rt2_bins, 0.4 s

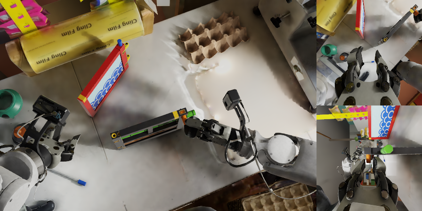R 390 -166 148, 68 74 1, -1 2 -100, 21. L 452 128 255, 41 -49 -77, -77 -64 0, 32. Camera 200 2 1063, 28 -12 -95, -39 -92 0

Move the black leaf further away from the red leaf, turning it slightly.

0 114 112 130 128 127 129 206 128 128 128 128 128 128 187
